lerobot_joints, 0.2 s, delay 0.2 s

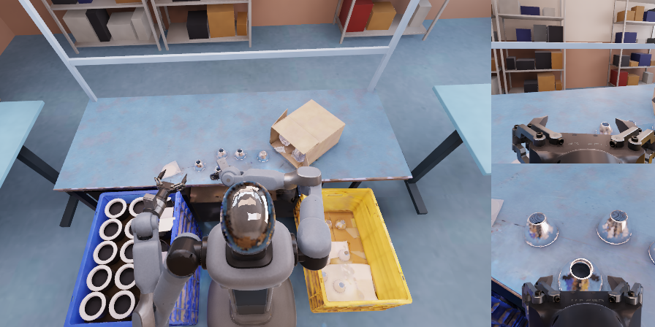R joints 6 79 -61 88 107 -25 58, 542 158 21, 55 29 -79, 47 -88 0, 86. L joints 95 -63 -73 -135 -40 34 25, 421 330 250, 94 -26 -23, -27 -96 -1, 103. Camera -197 -2 1298, 53 0 -85, -3 -100 -2
{"right_j1.pos": 6.3, "right_j2.pos": 79.0, "right_j3.pos": -61.4, "right_j4.pos": 88.1, "right_j5.pos": 106.9, "right_j6.pos": -24.9, "right_j7.pos": 58.1, "right_grip.pos": 83, "left_j1.pos": 95.4, "left_j2.pos": -63.3, "left_j3.pos": -72.8, "left_j4.pos": -135.0, "left_j5.pos": -40.4, "left_j6.pos": 33.8, "left_j7.pos": 25.0, "left_grip.pos": 100}

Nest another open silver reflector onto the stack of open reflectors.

{"right_j1.pos": 10.7, "right_j2.pos": 73.8, "right_j3.pos": -63.6, "right_j4.pos": 94.3, "right_j5.pos": 101.6, "right_j6.pos": -26.3, "right_j7.pos": 47.1, "right_grip.pos": 84, "left_j1.pos": 95.4, "left_j2.pos": -63.3, "left_j3.pos": -72.8, "left_j4.pos": -135.0, "left_j5.pos": -40.4, "left_j6.pos": 33.8, "left_j7.pos": 25.0, "left_grip.pos": 100}
